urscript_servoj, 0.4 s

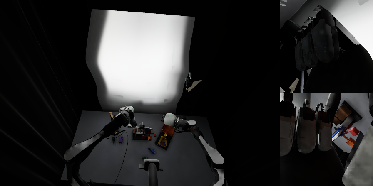R joints -25 -73 106 -90 43 -12, 597 -209 129, 10 -1 -99, -50 -87 -4, 43, tips 30 110 76, 33 41 82, 25 75 10, 40 75 -2, 55 74 -17. L joints -13 -73 69 38 65 -3, 501 84 274, -2 -78 -62, 95 18 -26, 38, tips 34 -105 71, 35 -42 73, 16 -73 11, 30 -72 -4, 44 -72 -18. Camera -44 45 1166, 68 1 -73, 5 -100 3
servoj([-0.4386, -1.2806, 1.8558, -1.5637, 0.7569, -0.2172]) # right
rq_move(141) # right
set_thumb([0.030, 0.110, 0.076]) # right
set_index([0.033, 0.041, 0.082]) # right
set_middle([0.025, 0.075, 0.010]) # right
set_ring([0.040, 0.075, -0.002]) # right
set_little([0.055, 0.074, -0.017]) # right
servoj([-0.2305, -1.2771, 1.1957, 0.6609, 1.1364, -0.0452]) # left
rq_move(154) # left
set_thumb([0.034, -0.105, 0.071]) # left
set_index([0.035, -0.042, 0.073]) # left
set_middle([0.016, -0.073, 0.011]) # left
set_ring([0.030, -0.072, -0.004]) # left
set_little([0.044, -0.072, -0.018]) # left

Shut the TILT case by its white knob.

servoj([-0.3442, -1.3335, 2.0059, -1.6953, 0.7780, -0.2748]) # right
rq_move(115) # right
set_thumb([0.030, 0.111, 0.076]) # right
set_index([0.033, 0.040, 0.082]) # right
rq_move(140) # left
set_thumb([0.034, -0.105, 0.070]) # left
